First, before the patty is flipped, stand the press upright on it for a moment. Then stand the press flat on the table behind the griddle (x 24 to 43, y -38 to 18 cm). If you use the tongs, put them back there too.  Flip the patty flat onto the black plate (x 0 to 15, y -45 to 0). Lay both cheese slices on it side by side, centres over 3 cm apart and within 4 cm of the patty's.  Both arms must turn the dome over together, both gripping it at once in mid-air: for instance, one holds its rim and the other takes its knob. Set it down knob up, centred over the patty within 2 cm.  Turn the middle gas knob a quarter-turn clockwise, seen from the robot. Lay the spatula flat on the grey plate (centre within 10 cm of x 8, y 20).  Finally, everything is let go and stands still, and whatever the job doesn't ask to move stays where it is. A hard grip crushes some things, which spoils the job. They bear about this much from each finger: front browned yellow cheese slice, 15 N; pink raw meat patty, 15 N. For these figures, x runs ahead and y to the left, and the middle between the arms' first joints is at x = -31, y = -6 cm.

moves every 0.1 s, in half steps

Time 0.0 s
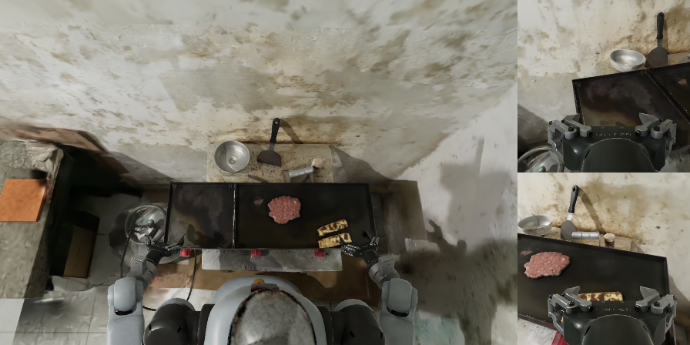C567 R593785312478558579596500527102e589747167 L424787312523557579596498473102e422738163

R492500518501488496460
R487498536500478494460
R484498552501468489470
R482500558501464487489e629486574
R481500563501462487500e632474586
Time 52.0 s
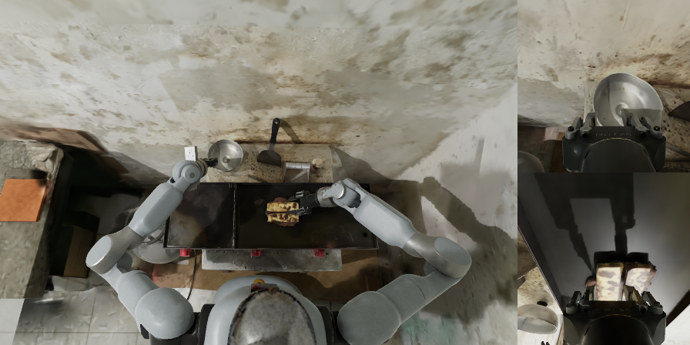C567 R535808339438579503501504400047e638720271 L454802392515581557598482500043e389741275

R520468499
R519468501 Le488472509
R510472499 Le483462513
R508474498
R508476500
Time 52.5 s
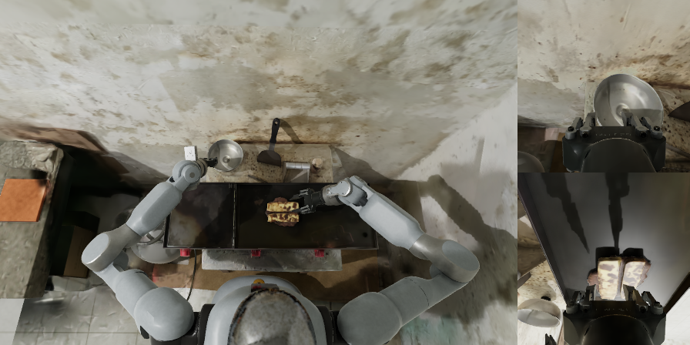C567 R538802339438578503501504400047e640717269 L453802392515580557598482500043e387737276

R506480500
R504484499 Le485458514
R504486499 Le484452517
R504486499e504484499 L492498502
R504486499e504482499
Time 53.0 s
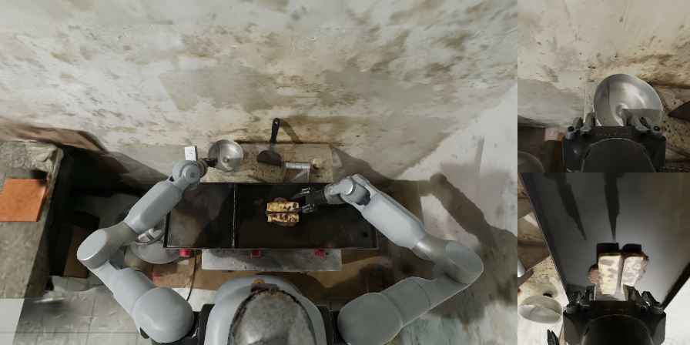C567 R539798339438578503501504400047e641715268 L454802392515581557598482500043e386733278

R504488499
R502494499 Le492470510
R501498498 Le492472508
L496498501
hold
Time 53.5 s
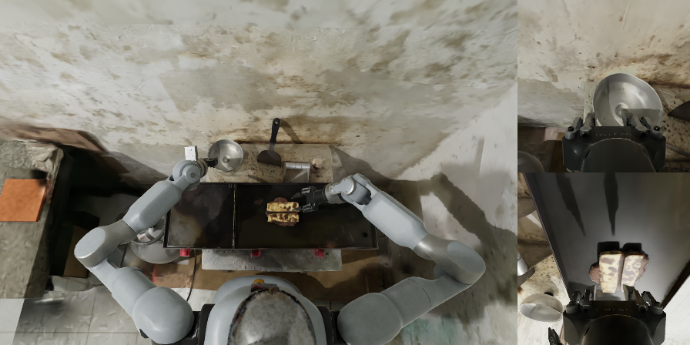C567 R539797339438578503501505400047e641714268 L454802392515581557598482499043e385730279

hold
R498494501493504506515 L483518515
R495488503485510512515 L467534533
R495486512480514518511 L462546539
R491486513476514521500 L474546536
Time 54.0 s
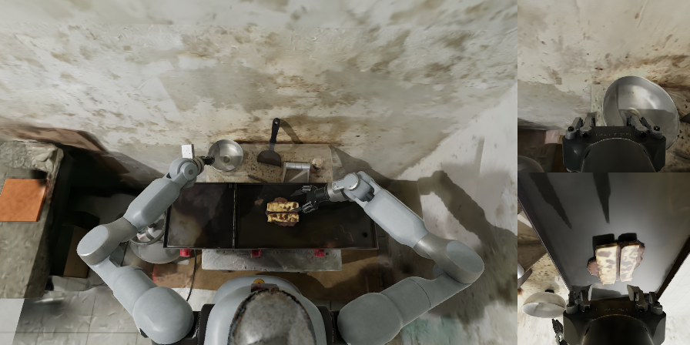C567 R537794339430572498494492401061e641715269 L449809398516580558598481499043e386731280

R491488515475514523500 L489542530e515492527
R491488515475516523500 L497540528e518490530
R493488514474516521500 L501522518
R493486512474514521500 L500508506
R491486515476514521500 L499498504500498500460
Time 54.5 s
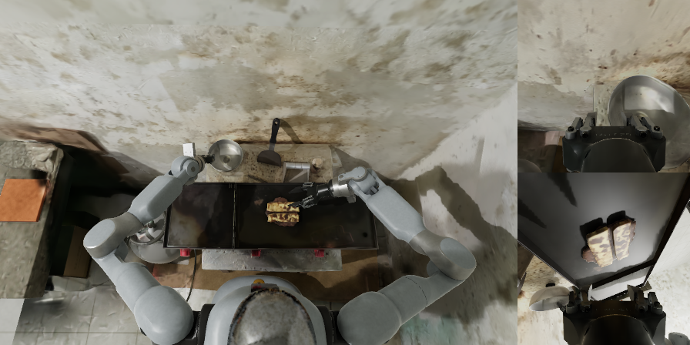C567 R534789342416554494486467407061e639719270 L448815402515581557598482500037e389730285

R493488512474516521500 L501498504500500500460e498480509
R492488510474516521500 L501498504502500499469e497476511
R493490512474514521500 L497498503500500500489
R491488513475514523500
R491488513474516521500
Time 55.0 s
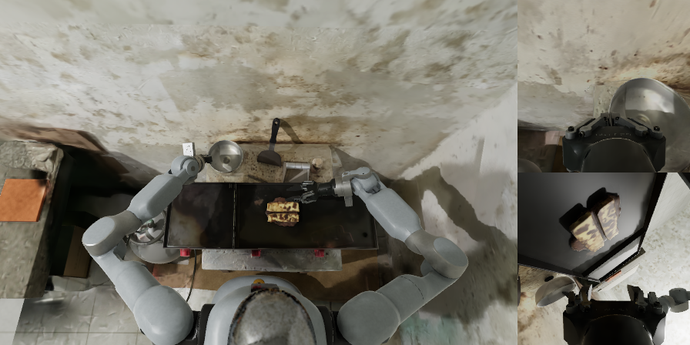C567 R531784345406534496483443419061e637724271 L448815402515581557598482500004e389728286

R492490510474516521500
R490486511475514523500 Le496478509
R492490508476512521500 L499478498e491470504
R492492508479510516500 L493462496
R493494506485508512500 L495460497
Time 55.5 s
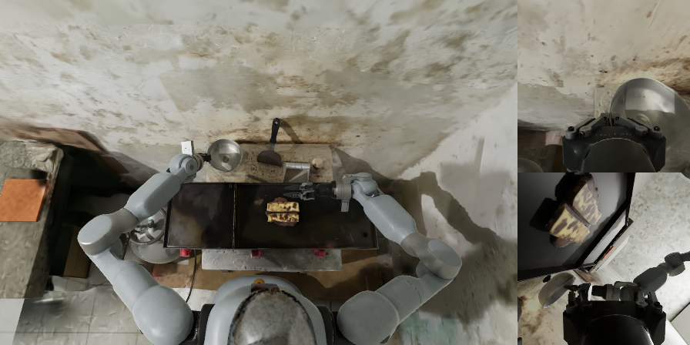C567 R529780347401516501487425435061e636728270 L448810402515581557598482500004e387724286

R497498503491506506500e497518490 L503478497
R499500502493506506500e497516490 L501480498
R497494503492504508500 L498480494
R497498503491504506500 L498476499e492472502
R497498503493504506500 L499482498e493472504
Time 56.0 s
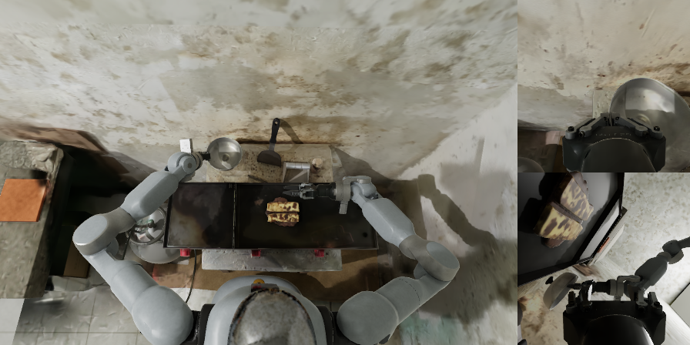C567 R528779348401510504489420440061e635731269 L448806401515581557598481500004e386721286

R496500501495504503500 L499486498
R497498503495502503500 L499490496
R496496501495502505500 L497488497
R497498503495504505500 L497488497
L499490498
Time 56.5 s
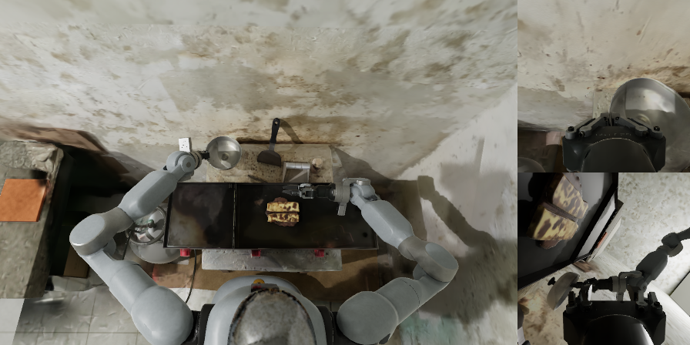C567 R528778348400506507491417445061e635732268 L447803401515581557598481500004e385718285

L502494499e497480505
L500498500e497480505
hold
hold
hold
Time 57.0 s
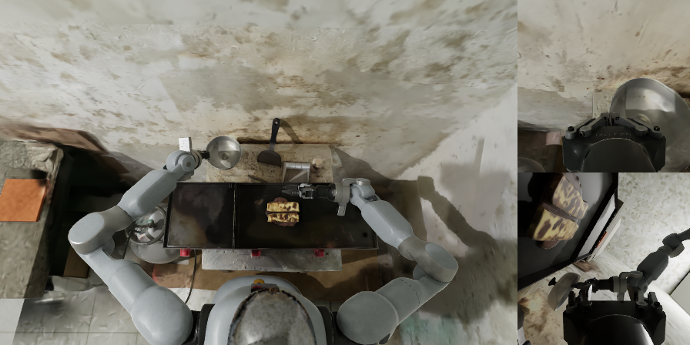C567 R528778348400506507491417445061e635732268 L448802401515581557598481500004e385716286

hold
R497494503492504508500 L510488491501500487497
R493488506483508515500 L520478482500500477497
R491490506476512519500 L525470475500500469497
R490486509474514521500 L534466471501500463497
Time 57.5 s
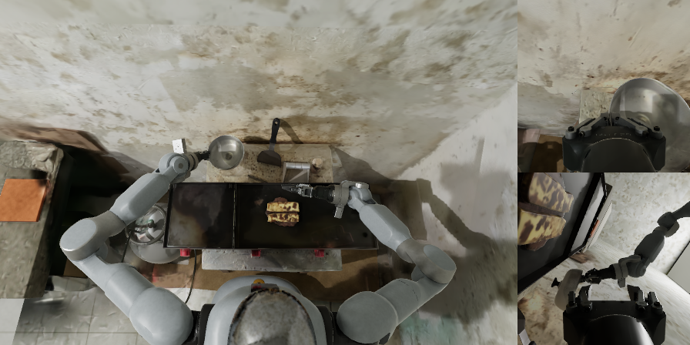C567 R527775351401496515497410456061e635735267 L452797397530576557593463500004e381715281

R487486505473514524500 L533466469500500461497
R487484505473514524500 L537466468500500461497
R486484504473512524500 L540468465499500463497
R486482504473512524500 L542468462499500463497
R487484505473514524500 L549470456500500461497
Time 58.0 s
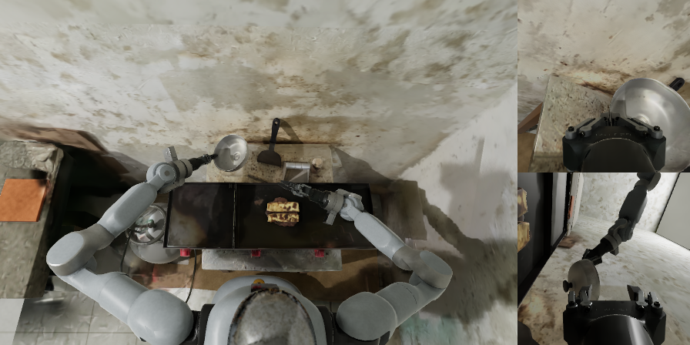C567 R524770354407480531513403479061e634739263 L462787389555561558574433500004e375715271

R488484503475514523500 L550474452501500463497
R492492500485508514500 L533488467499502480497
R492490500487506514500 L535486468499502480497
R492484510480512518500 L546476461500500469497
R490490503485508514500 L538490463498502476497
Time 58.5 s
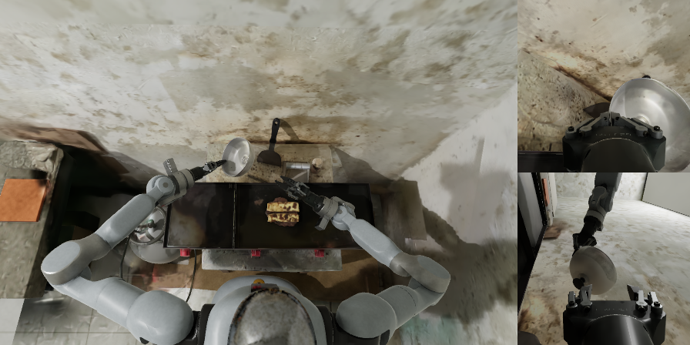C567 R522767355414473544527404493061e634741259 L472782380568545558555416500004e373715265

R491490496487506512500 L538488463498502476497
R495488505485508514500 L547480457500500469497
R494492500490504511500 L536490464498500478497
R496498501 L533492467497502480497
L532484471500500477497
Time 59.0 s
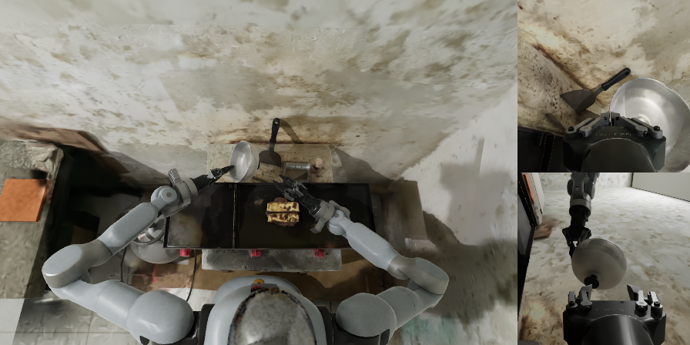C567 R521765356419470550534406500061e633743258 L481777372577529558535406500004e373717263

L533490467499500480497
L528494472498502484497
L524492479499502488497e502518493
L520496482499500490497e502518493
L519494485499500490497
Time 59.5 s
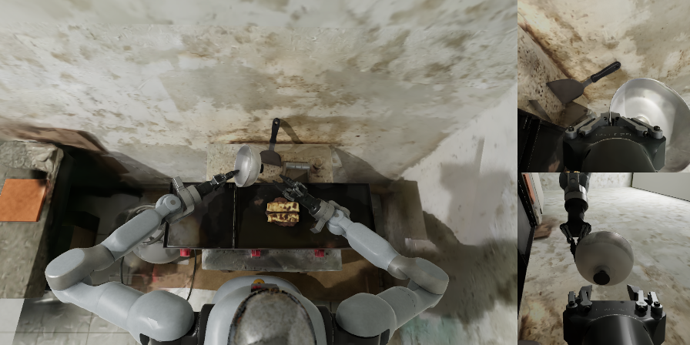C567 R521765356419470550534406500061e633743258 L486775367579519558523403500004e373720261

L517494487500502492497
L514496490500502492497
L512498491498500494497
L512500489498500494497
L513498488500500494497
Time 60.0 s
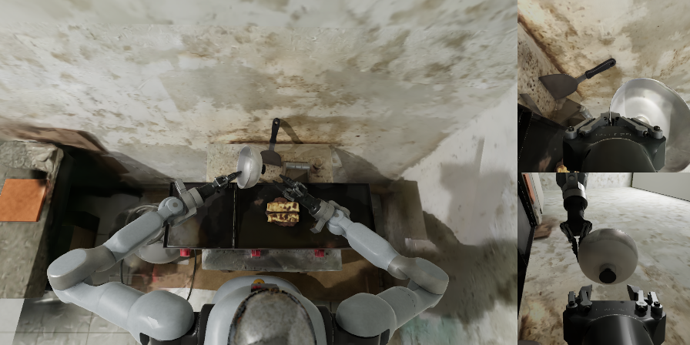C567 R521765356419470550534406500061e633743258 L488774365580514558518402500004e373721261

L510500491
L507502494
L505500497
L503502497
L503502497
L503502497
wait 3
R480492509
R458484521501498502500
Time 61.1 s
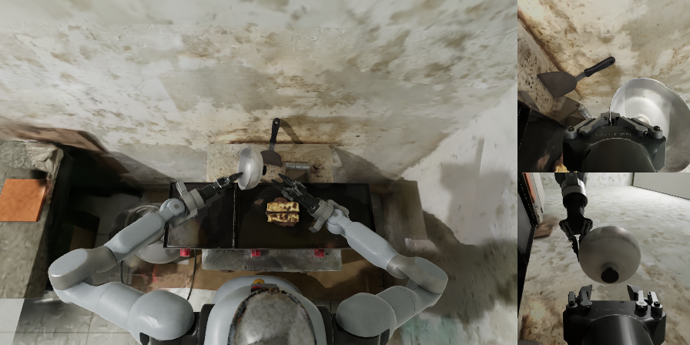C567 R518765357419470550534406500061e632744259 L489774364581513557517401500004e373722261

R448476524
R455482524502498501500
R463486524
R467486523
R483492513500500500460
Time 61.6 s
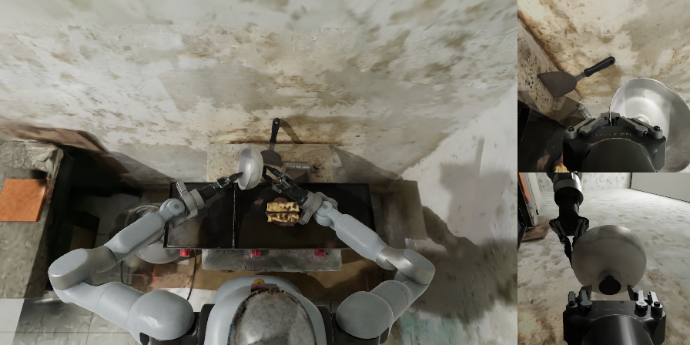C567 R508760363418469548535406500056e627748265 L489774364581513557517401500004e373722261

R495498503500500500460
R502502499500500500460
R502502501500500500462
R502502501500500500462
R502502501500500500462
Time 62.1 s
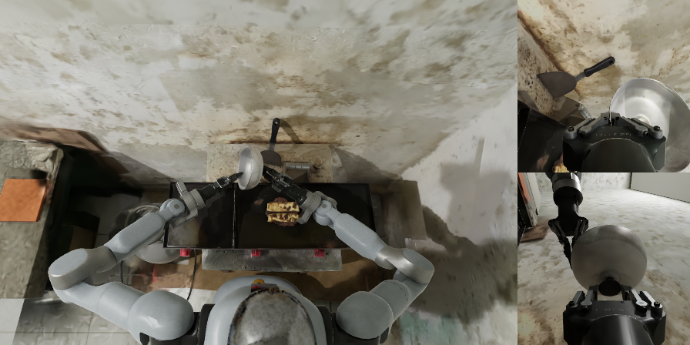C567 R507760363418469548535407500039e627747266 L489774364581513558516401500004e374723261

R504492501500500492490 L506496500499500490497
R504484501499500482490 L512494499499500482497
R506470500501500471490 L521486501499502471497
R508460498501500463490e541448483 L525482500499502465497
R506458498501500463490e535452485 L527480499501500465497
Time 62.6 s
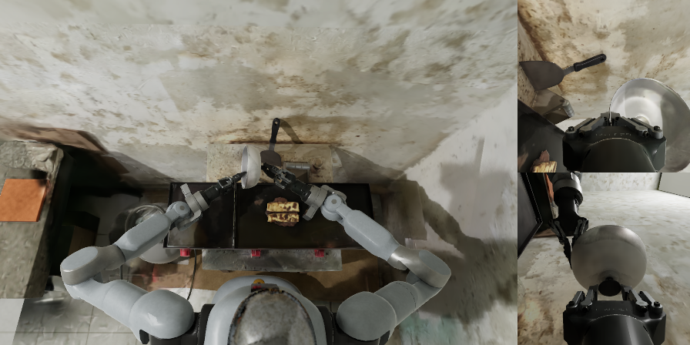C567 R508755363414485548517401501039e633740264 L493772364582498557497400501004e376728264

R504464499501500471490 L520482499500500469497
R502470499502500477490 L516484500500500475497
R502480499502500485490 L511488501500502485497e514530498
R502474499502500477490 L515482502500502477497e522542498
R499464498501500465490 L521476501501500465497
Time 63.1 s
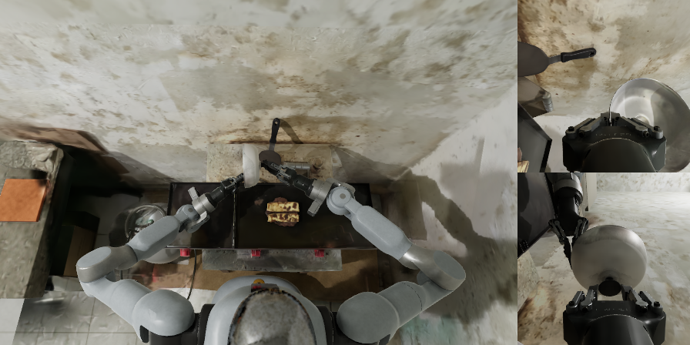C567 R508748363413508548491400501039e637731264 L498768364579477557472404501004e382738265

R499470498502500477490 L515480500502500475497
R500486500502500493490 L502492501500500494497
hold
hold
hold
L498500501500500500533
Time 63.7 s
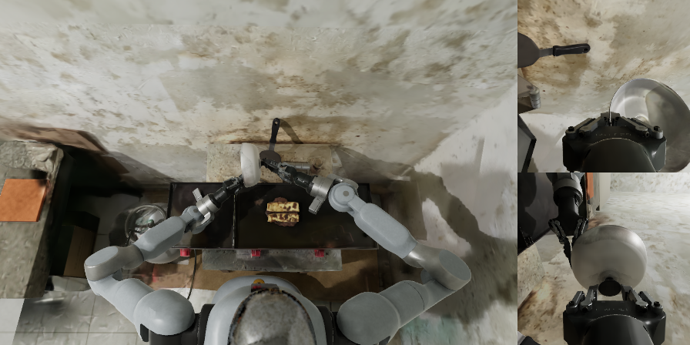C567 R508745363413514548484401500039e639727265 L500766364577472557465406501007e385742266

L498500501500500500533
L498500501500500500527
L498500501500500500509
hold
hold
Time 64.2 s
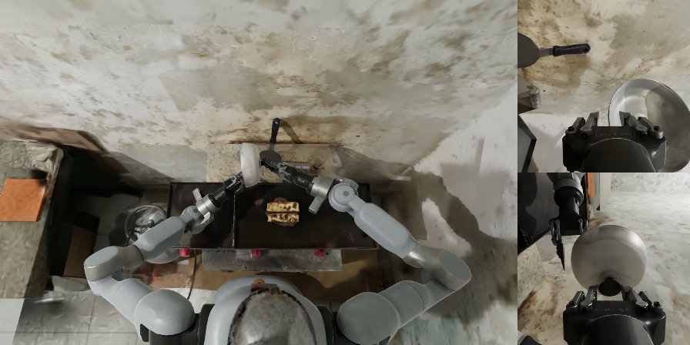C567 R508745363413514548484401500039e639727265 L499766364577472557465406501036e385742266

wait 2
L477510483
L454518466
L466518474
R505504495502498493490 L475514467499504504518
R510506489505494488490 L467512451500506508518
